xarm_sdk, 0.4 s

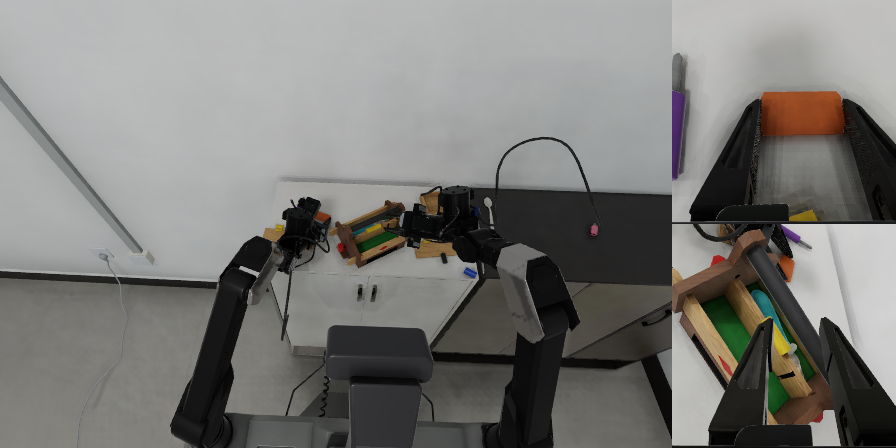R 443 -65 163, 39 83 -40, 85 -15 51, 31. L 561 115 10, 83 -34 -43, -38 -92 0, 49. Camera -84 50 927, 56 2 -83, 3 -100 0
right.set_servo_cartesian([442.9, -65.4, 163.5, 128.0, -49.3, 124.3])
right.set_gripper_position(249)
left.set_servo_cartesian([561.4, 114.7, 9.7, 179.9, -64.3, -22.2])
left.set_gripper_position(395)

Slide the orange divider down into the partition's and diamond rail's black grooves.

right.set_servo_cartesian([443.2, -65.5, 163.5, 127.9, -49.2, 124.3])
right.set_gripper_position(248)
left.set_servo_cartesian([562.2, 117.2, 8.8, 179.7, -64.3, -21.7])
left.set_gripper_position(55)
